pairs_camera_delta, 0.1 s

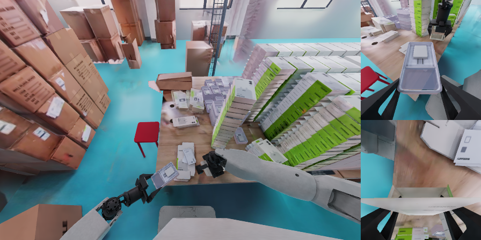R 193 295 711, 7 59 81, -36 -74 57, 86. L -127 328 604, 73 -15 67, 59 64 -50, 76. Base. Head 0 52. Camera 804, 0 -62 -78

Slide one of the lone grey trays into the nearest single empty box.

R: position x=-1 y=+3 z=+7 rotation rx=-0.3 ry=+0.1 rz=+0.7 grip=-11 | L: position x=+0 y=+0 z=+0 rotation rx=-0.4 ry=+0.0 rz=-0.6 grip=-11 | base forward=+0 left=+0 turn_left=+0.0
